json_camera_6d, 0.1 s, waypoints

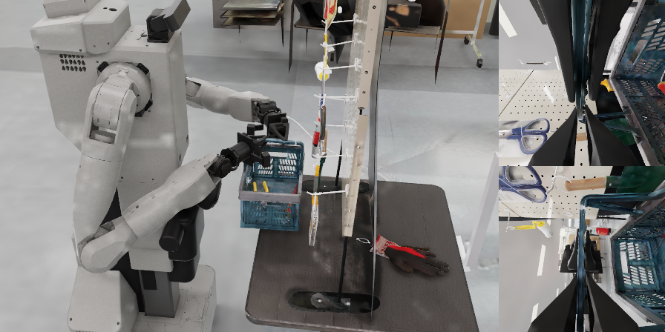R 47 -88 1839, 70 -41 59, 2 83 55, 12. L 113 -83 1831, 25 55 -80, -1 82 57, 12. Camera 1299, 0 -83 -56
{"right": {"position": [0.047, -0.088, 1.839], "rotation": [0.715, 0.375, -0.590, 0.018, 0.833, 0.552], "gripper": 0.012}, "left": {"position": [0.113, -0.083, 1.831], "rotation": [-0.969, 0.137, -0.207, -0.005, 0.823, 0.568], "gripper": 0.012}}

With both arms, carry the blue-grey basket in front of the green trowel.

{"right": {"position": [0.052, -0.071, 1.862], "rotation": [0.706, 0.389, -0.593, 0.007, 0.832, 0.554], "gripper": 0.000}, "left": {"position": [0.118, -0.065, 1.853], "rotation": [-0.959, 0.155, -0.236, -0.008, 0.820, 0.572], "gripper": 0.000}}
